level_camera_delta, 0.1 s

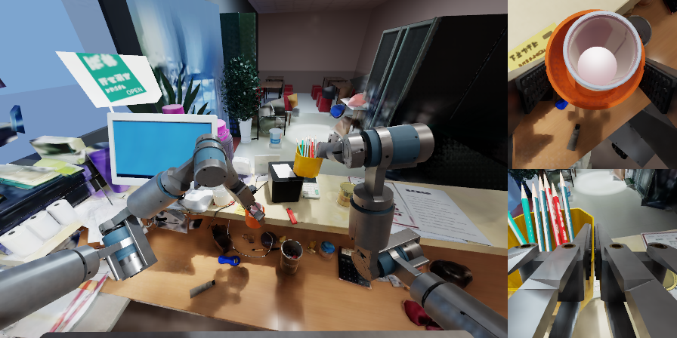R 251 304 554, 25 47 84, 95 6 -32, 2. L 0 498 430, 28 93 25, 66 1 -75, 69. Base. Camera 839, 0 56 83, 100 1 0

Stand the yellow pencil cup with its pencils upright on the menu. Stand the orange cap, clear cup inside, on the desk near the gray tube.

R502498500500500500498 L500497497500500500485 B500500500
